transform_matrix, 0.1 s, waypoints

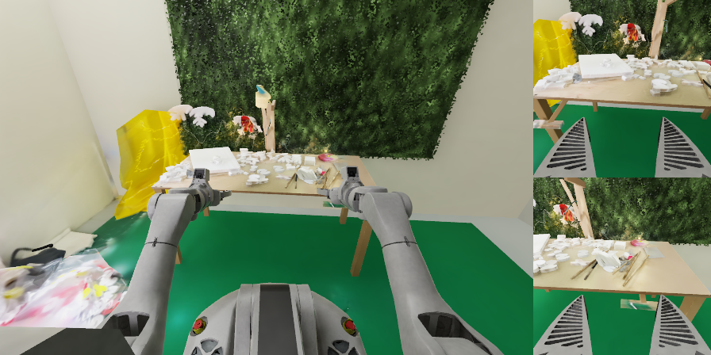R 509 -248 97, 90 -2 -44, -2 -100 1, 118. L 508 239 86, 89 0 -45, 1 -100 1, 118. Base. Camera -248 25 545, 89 0 -46, 0 -100 0
right matrix: 0.435 -0.019 0.900 0.509 0.001 -1.000 -0.021 -0.248 0.900 0.010 -0.435 0.097; gripper: 0.118
left matrix: 0.449 0.007 0.894 0.508 0.011 -1.000 0.002 0.239 0.894 0.009 -0.449 0.086; gripper: 0.118
base: 0.000 0.000 0.000

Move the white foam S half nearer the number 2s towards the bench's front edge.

base: 0.017 0.007 -0.029
